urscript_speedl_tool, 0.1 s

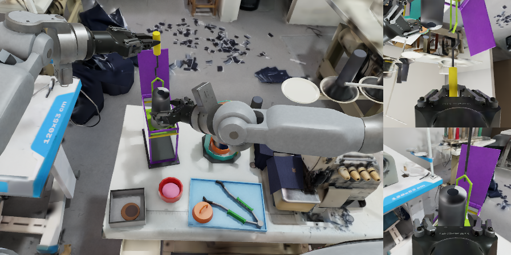R -42 627 576, -59 53 62, 72 0 69, 70. L -60 432 624, 76 30 57, -60 1 80, 18. Camera 854, 6 78 63, 100 -8 0

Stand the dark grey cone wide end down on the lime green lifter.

speedl(in_tool([-0.001, -0.005, -0.001, 0.03, -0.02, 0.01]), a=5) # right
rq_move(61) # right
speedl(in_tool([0.000, 0.000, 0.000, 0.00, 0.00, 0.00]), a=5) # left
rq_move(255) # left
